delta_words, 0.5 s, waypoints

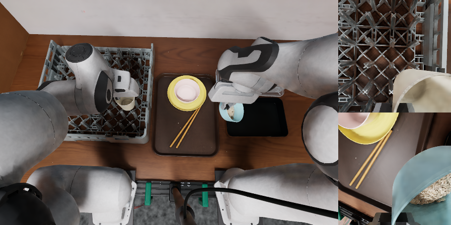R 227 756 283, -30 84 -45, 92 38 10, 3. L -202 706 303, 7 100 0, 100 -7 -1, 3. Camera 911, 0 95 32, 100 0 0

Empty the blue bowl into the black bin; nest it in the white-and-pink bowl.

R right 79 down 2 near 15 tipaway 14 ccw 6 tipleft 25 close 3 L right 0 close 3
